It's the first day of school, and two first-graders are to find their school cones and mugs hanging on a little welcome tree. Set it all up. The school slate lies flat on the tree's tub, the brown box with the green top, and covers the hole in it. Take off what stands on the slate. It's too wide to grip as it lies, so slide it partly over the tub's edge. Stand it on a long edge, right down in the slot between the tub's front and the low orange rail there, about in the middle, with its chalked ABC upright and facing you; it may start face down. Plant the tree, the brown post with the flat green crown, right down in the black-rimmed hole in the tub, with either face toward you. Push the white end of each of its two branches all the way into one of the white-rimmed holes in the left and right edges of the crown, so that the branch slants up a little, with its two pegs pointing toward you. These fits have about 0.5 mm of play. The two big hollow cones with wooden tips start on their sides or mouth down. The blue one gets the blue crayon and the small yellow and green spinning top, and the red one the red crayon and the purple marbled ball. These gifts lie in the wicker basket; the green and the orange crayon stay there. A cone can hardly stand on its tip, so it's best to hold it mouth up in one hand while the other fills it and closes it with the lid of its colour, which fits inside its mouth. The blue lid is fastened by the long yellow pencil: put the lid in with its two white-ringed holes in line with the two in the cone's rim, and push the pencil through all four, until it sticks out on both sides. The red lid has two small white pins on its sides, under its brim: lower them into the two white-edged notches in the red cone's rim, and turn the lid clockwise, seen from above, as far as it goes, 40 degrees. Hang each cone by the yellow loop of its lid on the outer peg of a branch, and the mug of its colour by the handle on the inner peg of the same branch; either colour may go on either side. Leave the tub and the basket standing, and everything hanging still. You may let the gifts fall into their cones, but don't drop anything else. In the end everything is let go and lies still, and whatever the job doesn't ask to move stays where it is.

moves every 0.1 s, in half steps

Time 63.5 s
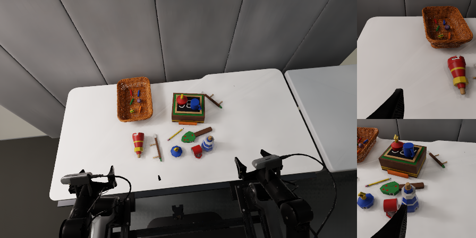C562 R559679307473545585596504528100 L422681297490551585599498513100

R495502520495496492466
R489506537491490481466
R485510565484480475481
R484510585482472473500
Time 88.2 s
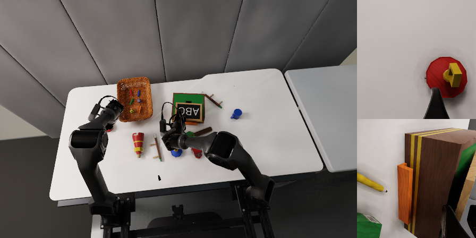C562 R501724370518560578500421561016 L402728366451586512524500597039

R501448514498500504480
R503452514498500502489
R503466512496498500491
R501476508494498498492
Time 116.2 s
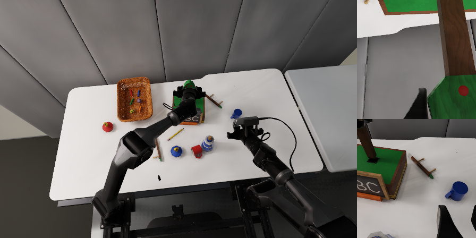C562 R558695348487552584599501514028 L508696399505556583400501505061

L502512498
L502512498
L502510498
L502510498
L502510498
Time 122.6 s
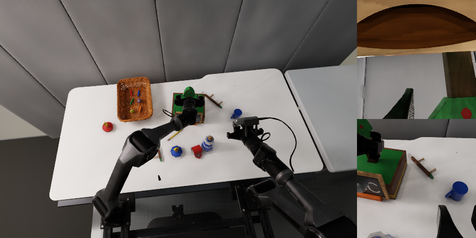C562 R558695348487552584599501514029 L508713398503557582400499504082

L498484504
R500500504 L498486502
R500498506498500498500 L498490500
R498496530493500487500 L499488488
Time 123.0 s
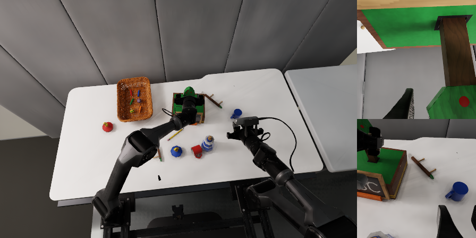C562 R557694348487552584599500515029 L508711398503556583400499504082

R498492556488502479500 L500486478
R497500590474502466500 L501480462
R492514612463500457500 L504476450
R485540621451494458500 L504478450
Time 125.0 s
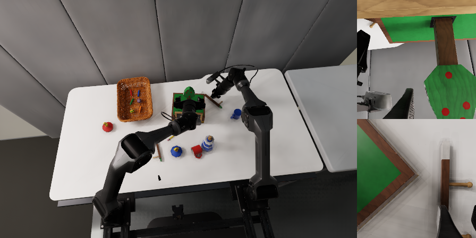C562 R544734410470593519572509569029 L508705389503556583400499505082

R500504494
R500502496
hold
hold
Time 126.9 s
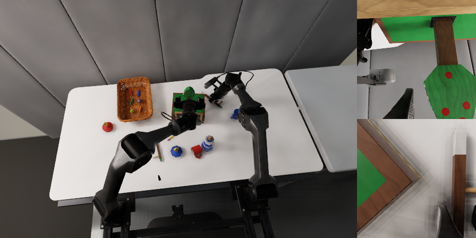C562 R543746409469594516572512569029 L508705389503556583400499505082

R491498507
R491498507
R492498505
R492500505502500500471
R494500504500500500471
R498500502500500500486
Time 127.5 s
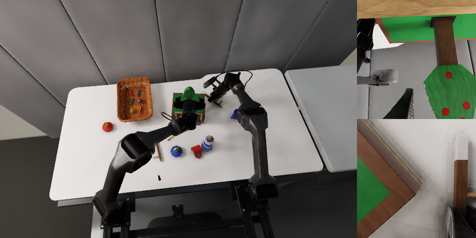C562 R542745411469594517571511569010 L508705389503556583400499505082

R500500498498500500491
R502500496498500500491
R502500496498500500491
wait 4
R500488500 L501500488493512491460
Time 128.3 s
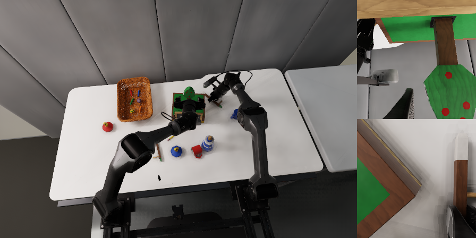C562 R542745411469594517571511569010 L508705389504556583400499505075

R500474500 L502502478485524483460
R498454494498508502491 L505498456476540468465
R497438492498516504491 L506492440473548456484
R492428477493538510491 L508484424476550444494
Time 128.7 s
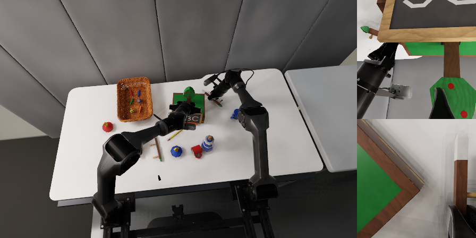C562 R541739409469593517575513564010 L508706380529564571404517524033

R487428461489554515491 L508478414479550436500
R480440442484574521491 L503474412485542433500
R477446436482586523491 L496470413491534433500
R479454430480594525491 L493468435498522446500
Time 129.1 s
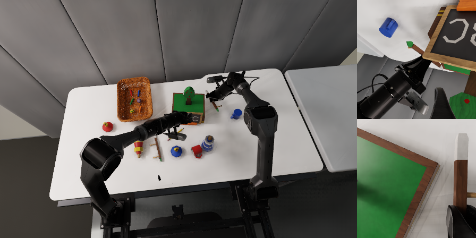C562 R539731400468593518591525534010 L507706366561557555421546540033

R481460426480596525491 L491468453501512454500
R484468425480596525491 L494472477502504472500
R484474423478594524491 L496476494503500482500
R486478423478594526491 L500478506503498490500
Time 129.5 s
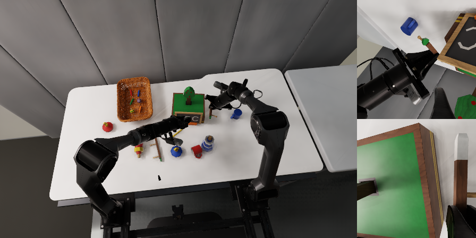C562 R535725385468592522588537471010 L506704360572547551432559543033

R486482425476594526491 L499480508503498492500
R485486427476596526491 L497482508503498492500
R483488429476596526491 L499482508503498492500
R479488436476594528491 L500484506502498494500
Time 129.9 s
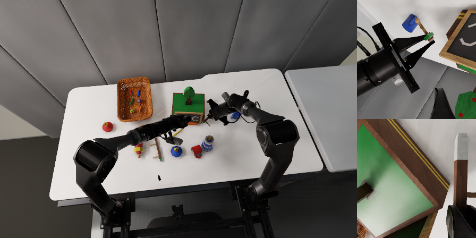C562 R532723372469592524555538426010 L506702360573545551433560544033

R476486442478594530491 L500490504
R465480455479592535491 L500494502
R455472465479592539491
R441462480483584541491
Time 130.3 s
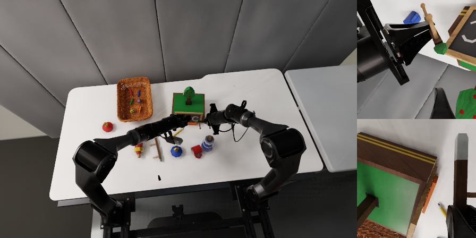C562 R527719364466590528504531405010 L506701360573544552433560543033

R432452493485578543491
R438452501491558537491
R445456506496544530491
R469472508501524518491
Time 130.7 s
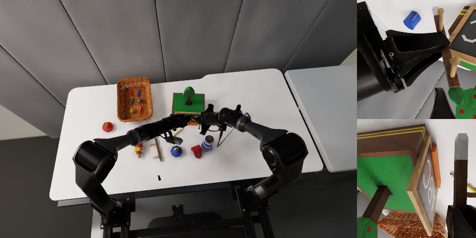C562 R517713363460585534469522408010 L506701360573544552433560544033

R485482509503512508491
R495488510504504502491
R499488510
R499490508
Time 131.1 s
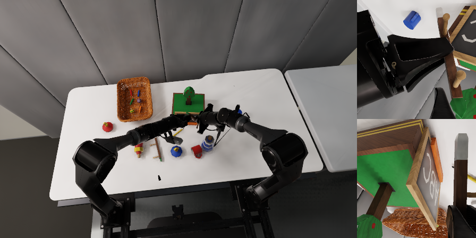C562 R516712364459584535464520409010 L506701360573544552433560544033

R500492506
R500494504
R500494504
R500496504
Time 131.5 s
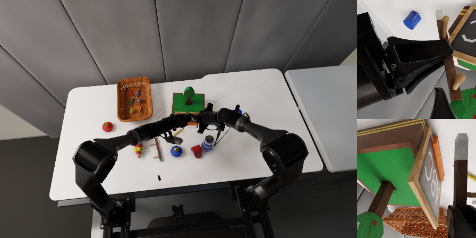C562 R516712364459584536464521409010 L506701360573544552433560544033

hold
hold
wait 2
L510506507496496500500
L519512511492492499500
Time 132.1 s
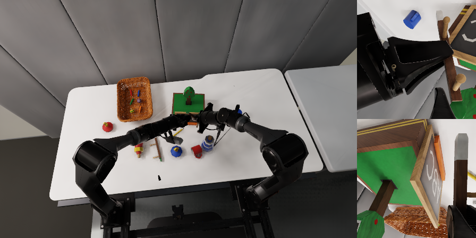C562 R516711365459584536464522409010 L506701361573544552433561543033

L531522518488490499500
L538534523488488501500
L535534521490492501500
L529530518494496504500
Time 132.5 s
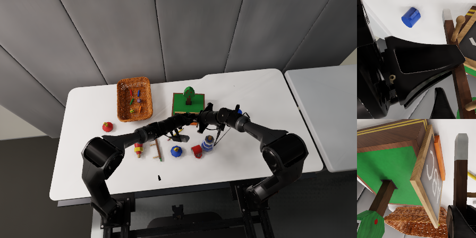C562 R516711365459584536464522409010 L512704364571545554432564536033

L517520511
L512516507
L508512503
L506512500
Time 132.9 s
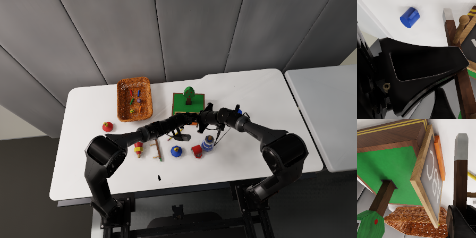C562 R516711365459584536464522409010 L513705365571546554432564536033

L504510498498500502468
L504510498498500502468
L504508500498500502483
L504506498498500502491
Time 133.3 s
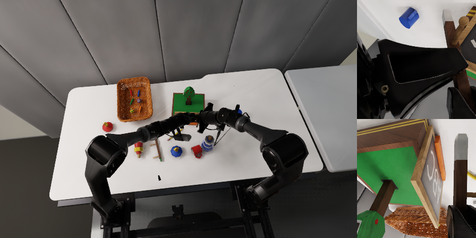C562 R516711365459584536464522409010 L513706366570546554431563535011

L504506498498500502491
L502506498498500500491
L502506496
L502506496
L502506496
L502504496
L500504498
L500504498
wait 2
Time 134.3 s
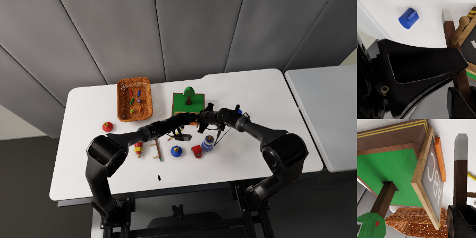C562 R516712365460584536464522409010 L514706366570547554431563535010

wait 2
R498498500502500502523
R498498500502498502523
R500498500500500502516
R508502503 L498486504
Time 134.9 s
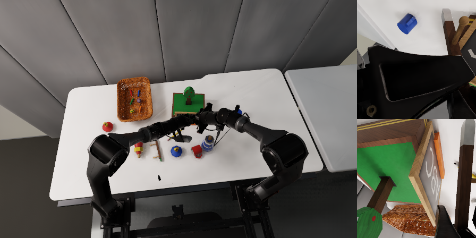C562 R515711364458583536466523409031 L514709365570548553431564534010

R508502503 L498484506
R508502501 L498486506
R506504500 L498486506
R506502498 L498486506
R506498496 L498490504
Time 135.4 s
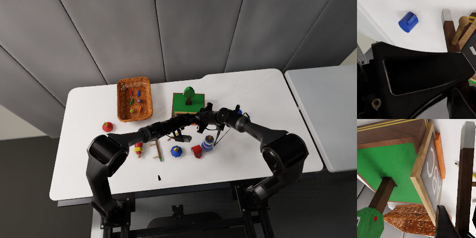C562 R515711365458583537465523409031 L514707365570547553431564535010

R511486491 L498494504
R517474483 L498498504
R523462482503490492500 L498498504
R527454484505482488500 L496498504
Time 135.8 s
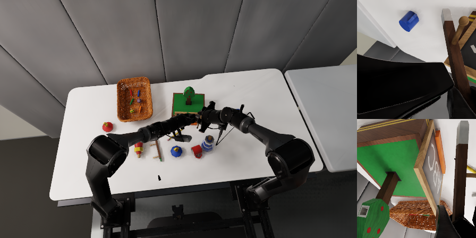C562 R518705363458583537465523409031 L514707365570547553431564535010

R524454500514464475500 L476488504493494489491
R517454517522448468500 L458478505486490477491
R512460531533430456500 L427462509477490456491
R511466537538418449500 L405456513470490442491
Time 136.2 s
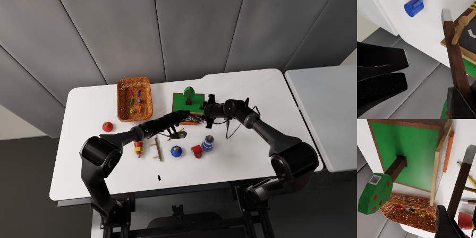C562 R519696365461584536497538408031 L505702368573539555441577524010

R511474541538414443500 L395452530469492435491
R511480541537412441500 L396452546471496434491
R513480543537414441500 L400468571476496446492
R513478543539414439500 L407486589481496456492
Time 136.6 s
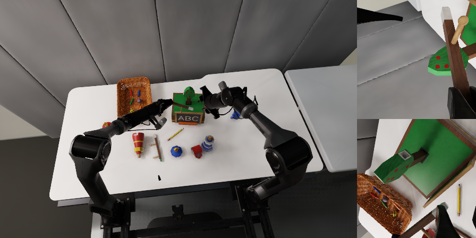C562 R520691372468587538550550429031 L487693379580520557470595510009

R515476547539416437500 L414510602486494473492
R514472551541416437500 L420528608487494481492
R514470555539420437500 L443536592491494489492
R514468555539424439500 L460540573490494493492
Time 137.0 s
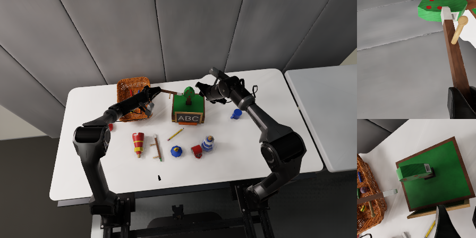C562 R522686379476586545584541465031 L474694395579514560479598504009

R513474547532440448500 L489534541492498497492
R511480539525454458500 L504528520
R504492522514472473500 L510522507
R501500512505484484500 L508520501
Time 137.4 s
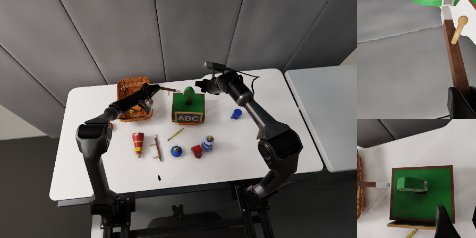C562 R525682385482583553597523496031 L472697401578513561481598503009

R498506506501492490500 L508518499
R496506504500494494500 L508518499
R496506504500494494500 L508516499
R496506504502494494500 L508518499
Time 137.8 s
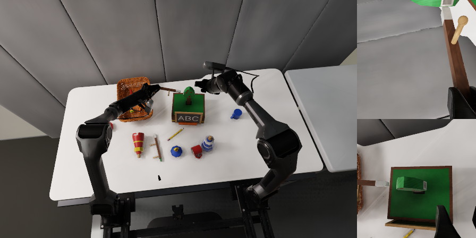C562 R525682385483584552598521498031 L472698401578514561481598502009

R496506502 L506514498
R498504502 L504510498
L502504498
hold
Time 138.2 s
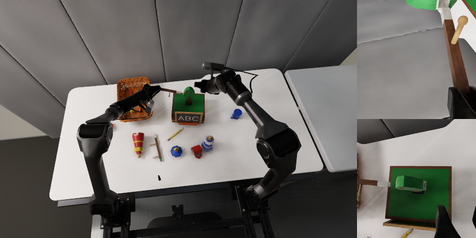C562 R524682385484584552598519499031 L473699401578515561481598501009

hold
hold
hold
hold
hold
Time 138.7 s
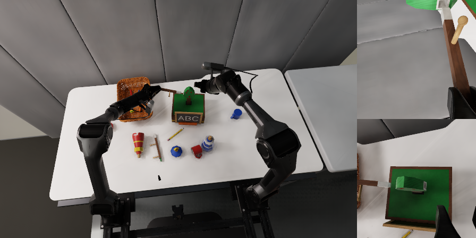C562 R524683385484583553598520500031 L473699401578515561481598501009

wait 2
L504502498500498500492
L508502499
L510504497500496500492
L510502499500494498492
L506500500
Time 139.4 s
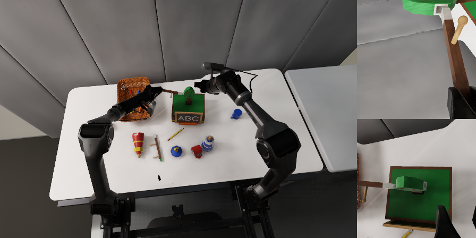C562 R524683385484583553598520500031 L475700400578516561480598500009

L504496500
L500496500
L498496502
L498494502
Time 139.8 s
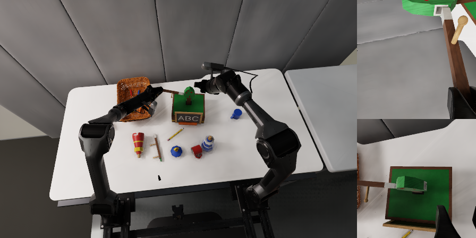C562 R524683385484583553598520500031 L476701400577516562480598500009

L498494502
L498494502
L498494500
L498494500
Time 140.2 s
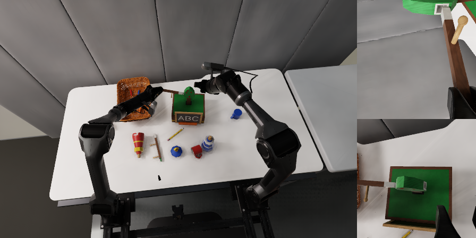C562 R524683385484583553598520500031 L476701400577515562481598500009

L500496500
L500496500
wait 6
L500498500
hold
hold
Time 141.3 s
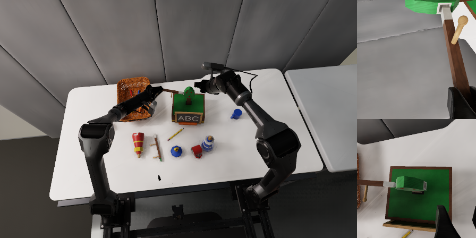C562 R524683385484583553598520500031 L476700400577515562481598500009

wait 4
L502500500
L504500500
L508500499
L512502499
L514502499
L516502499
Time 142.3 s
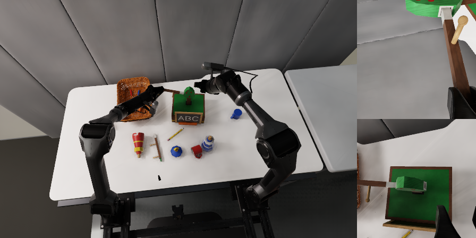C562 R524683385484583553598520500031 L477700400577515562481598500009

L512502501
L512504501
L514504501
L516506499
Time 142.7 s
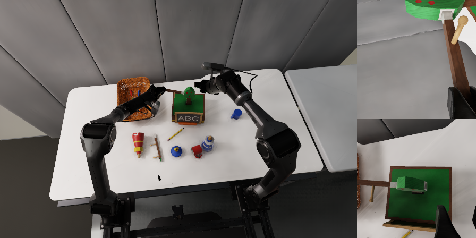C562 R524683385484583553598520500031 L479700400577515562481598500009

L518506499
L518506499
L514506499
L514506499500500496492
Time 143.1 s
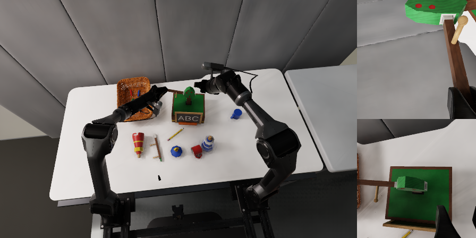C562 R524683385484583553598520500031 L481700400576515563480598500009

L512506499
L510506499
L508504499
L506504500
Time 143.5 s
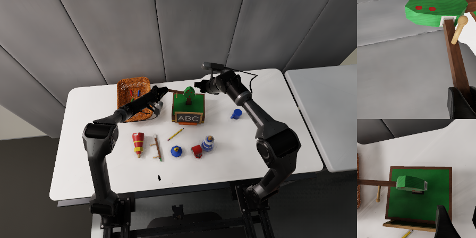C562 R524683385484583553598520500031 L482701400576515563480598500009

L506504500
L506504498
L504502500
hold
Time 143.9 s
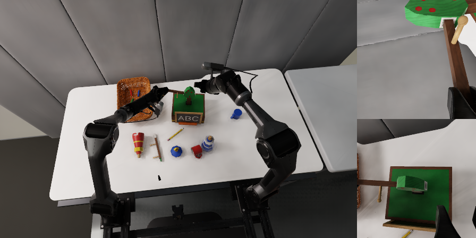C562 R524683385484583553598520500031 L483701400576515563481598500009

hold
hold
hold
hold
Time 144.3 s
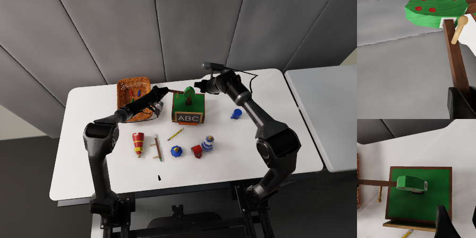C562 R524683385484583553598520500031 L483701400576514563482598500009

hold
L502500500500500502522
L502500498500500502522
L500500500500500502515
hold
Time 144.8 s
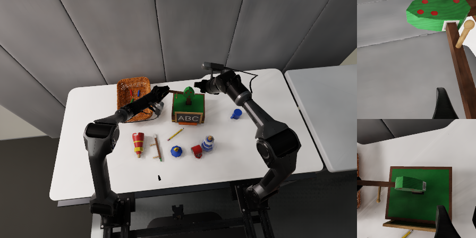C562 R524683385484583553598520500031 L483701400577514563482598500030

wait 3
L496500500
L494500498
L485498491
L473496482
L460492469494496498500
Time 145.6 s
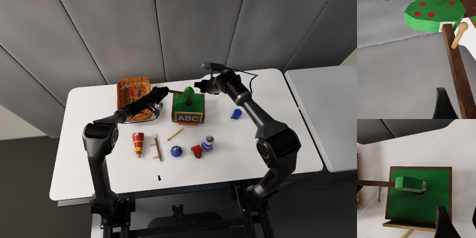C562 R524683385484583553598520500031 L481701398576516563481598499030

L451488458490494495500
L455488453475484490500
L461492453461476485500
L467504457442462478500
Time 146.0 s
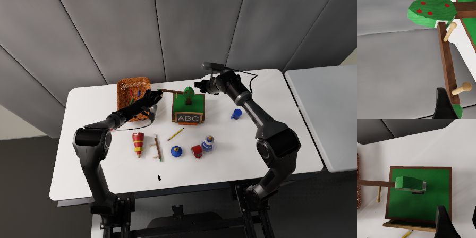C562 R524683385484583553598520500031 L474700391571522567485598484030

L469514462430450471500
L472526466424442466500
L472536466424438464500
L472544468424434464500
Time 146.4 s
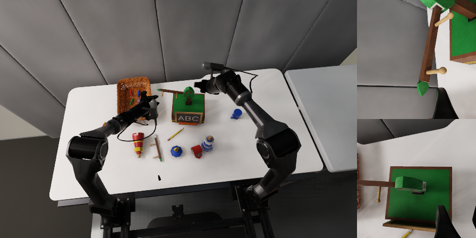C562 R524683385484583553598520500031 L470703386554541574511583446030

L474548468427432462500
L476552468431430463500
L479554464433428463500
L483556461434426465500
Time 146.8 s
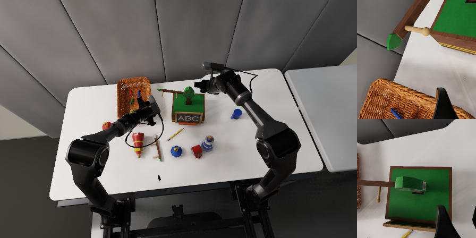C562 R524683385484583553598520500031 L466712381534561571549553431030

L485554459436424465500
L491552455440422465500
L494554451442420468500
L498558444444418472500
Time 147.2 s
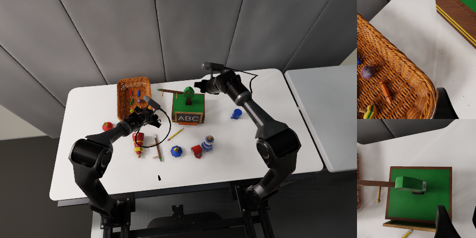C562 R524683385484583553598520500031 L464719374519577561580524445030

L499562438444418476500
L501560428443416480500
L504560422443414482500
L506554418447416486500
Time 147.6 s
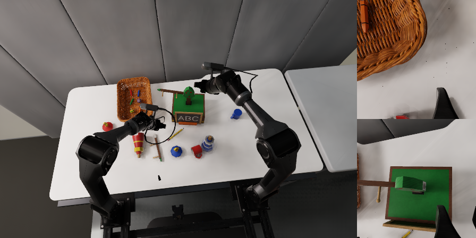C562 R524683385484583553598520500031 L464729362503593538599501489030

L506550418451420490500
L507538430460436495500
L506528442470450500500
L505516464482470501500
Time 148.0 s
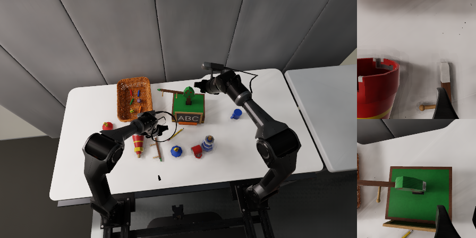C562 R524683385484583553598520500031 L464734353496598519597500523030

L503510480490486499500
L501506490494494500500
L503506492
L500506494
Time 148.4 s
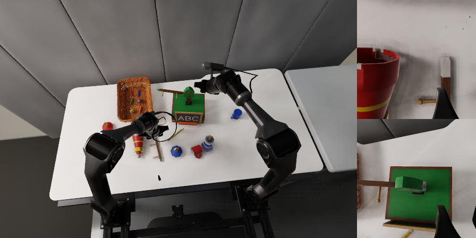C562 R524683385484583553598520500031 L465734352495599517596500527030

L500506494
L500504494
L500502496
hold
